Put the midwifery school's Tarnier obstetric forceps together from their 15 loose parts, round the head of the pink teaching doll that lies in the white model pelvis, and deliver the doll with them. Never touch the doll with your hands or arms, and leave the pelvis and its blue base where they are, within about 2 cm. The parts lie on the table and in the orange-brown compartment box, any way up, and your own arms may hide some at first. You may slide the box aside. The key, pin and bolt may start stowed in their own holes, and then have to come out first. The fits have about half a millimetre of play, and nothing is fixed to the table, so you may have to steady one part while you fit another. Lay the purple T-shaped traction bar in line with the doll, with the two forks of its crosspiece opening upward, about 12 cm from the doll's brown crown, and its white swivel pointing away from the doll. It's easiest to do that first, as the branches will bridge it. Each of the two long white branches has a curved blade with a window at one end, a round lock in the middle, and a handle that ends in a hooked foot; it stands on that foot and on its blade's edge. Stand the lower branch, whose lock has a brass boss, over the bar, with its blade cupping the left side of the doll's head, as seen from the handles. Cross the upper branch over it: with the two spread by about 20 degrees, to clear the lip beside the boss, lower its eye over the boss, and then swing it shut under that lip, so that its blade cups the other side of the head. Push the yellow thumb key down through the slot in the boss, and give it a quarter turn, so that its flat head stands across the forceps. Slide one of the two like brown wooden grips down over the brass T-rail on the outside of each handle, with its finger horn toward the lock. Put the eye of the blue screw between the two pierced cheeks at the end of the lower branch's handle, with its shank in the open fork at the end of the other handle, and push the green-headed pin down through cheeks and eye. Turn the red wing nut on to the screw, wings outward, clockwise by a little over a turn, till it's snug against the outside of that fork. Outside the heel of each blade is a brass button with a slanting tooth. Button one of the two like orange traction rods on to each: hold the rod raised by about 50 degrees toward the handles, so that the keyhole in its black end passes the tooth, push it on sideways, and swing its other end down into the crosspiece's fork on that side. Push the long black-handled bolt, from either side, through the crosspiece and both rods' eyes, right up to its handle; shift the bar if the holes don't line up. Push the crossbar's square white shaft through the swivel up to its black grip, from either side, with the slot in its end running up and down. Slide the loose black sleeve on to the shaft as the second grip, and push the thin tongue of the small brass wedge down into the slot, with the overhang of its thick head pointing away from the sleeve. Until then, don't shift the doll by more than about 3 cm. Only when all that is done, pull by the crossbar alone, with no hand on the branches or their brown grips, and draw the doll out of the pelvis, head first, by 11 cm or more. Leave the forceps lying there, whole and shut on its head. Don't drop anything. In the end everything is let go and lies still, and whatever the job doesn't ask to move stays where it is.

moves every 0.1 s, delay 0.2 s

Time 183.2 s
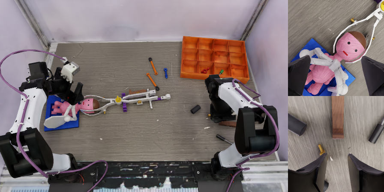C561 R585730348547588492483500401037 L425706371545570555578500437089

R507496499501499495500
R506496499501500496500
R504497499
R502498499
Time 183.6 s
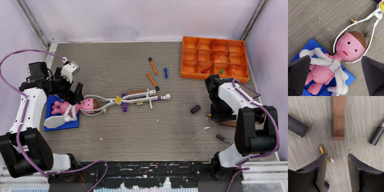C561 R586729348549587492483501401037 L425706371545570555578500437089

hold
R499500498
R499501498
R499500498
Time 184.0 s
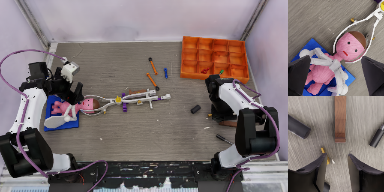C561 R587728348551586493484502401037 L425706371545570555578500437089

hold
hold
hold
hold
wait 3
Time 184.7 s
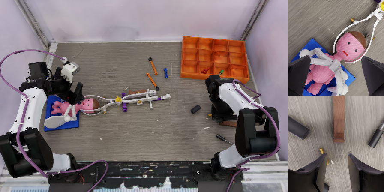C561 R587729347551586492483501401037 L425706371545570555578500437089

R503508499499500501500
R507514498
R508516498
R508517501
R507515505
R506514506
R506513506
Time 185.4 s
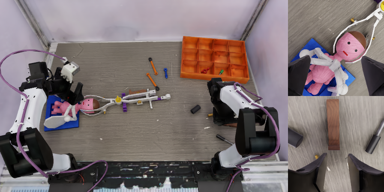C561 R589732345551586490481500402037 L425706371545570555578500437089

R505511506
R505512505
R505513504
R505513503
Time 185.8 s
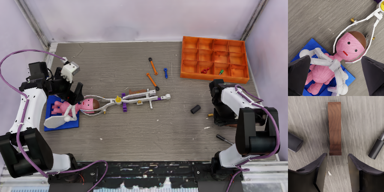C561 R590735346550586492482501402037 L425706371545570555578500437089

R504510503
R503508504
R502506504
R502506503
